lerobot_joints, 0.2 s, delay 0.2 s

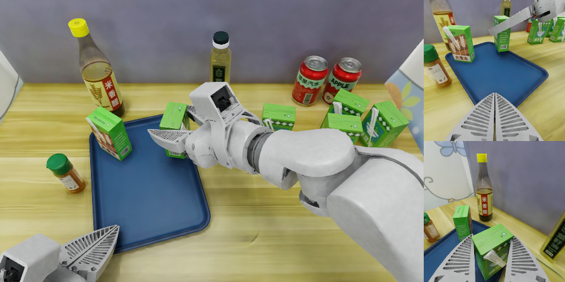R joints -55 -1 -36 -108 7 -59 8, 580 204 94, 60 63 -49, 72 -70 -1, 77. L joints 122 23 -31 -139 -19 37 -31, 381 301 19, 73 -32 -60, -40 -91 -1, 0. Camera 208 121 556, 58 0 -82, 1 -100 0
{"right_j1.pos": -54.6, "right_j2.pos": -1.2, "right_j3.pos": -36.2, "right_j4.pos": -108.1, "right_j5.pos": 7.1, "right_j6.pos": -59.0, "right_j7.pos": 8.5, "right_grip.pos": 64, "left_j1.pos": 122.0, "left_j2.pos": 22.9, "left_j3.pos": -30.8, "left_j4.pos": -139.0, "left_j5.pos": -19.1, "left_j6.pos": 36.7, "left_j7.pos": -31.2, "left_grip.pos": 0}

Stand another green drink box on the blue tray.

{"right_j1.pos": -45.4, "right_j2.pos": 0.2, "right_j3.pos": -39.2, "right_j4.pos": -90.9, "right_j5.pos": 8.4, "right_j6.pos": -48.2, "right_j7.pos": 15.1, "right_grip.pos": 59, "left_j1.pos": 122.1, "left_j2.pos": 23.0, "left_j3.pos": -30.8, "left_j4.pos": -139.0, "left_j5.pos": -19.1, "left_j6.pos": 37.2, "left_j7.pos": -31.2, "left_grip.pos": 0}
